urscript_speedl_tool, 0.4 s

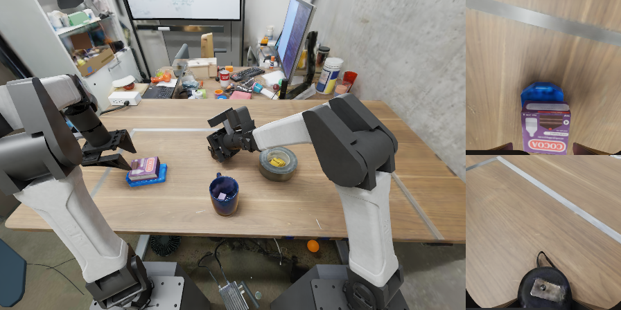R -48 517 498, -59 60 54, 69 2 73, 60. L -334 445 408, 6 100 -1, -18 2 98, 74. Camera 545, -1 73 69, 100 1 0

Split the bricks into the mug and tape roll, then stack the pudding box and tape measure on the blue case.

speedl(in_tool([0.018, 0.001, -0.009, -0.01, 0.03, 0.00]), a=5) # right
rq_move(189) # right
speedl(in_tool([0.000, 0.001, 0.001, 0.00, 0.00, 0.00]), a=5) # left
rq_move(1) # left
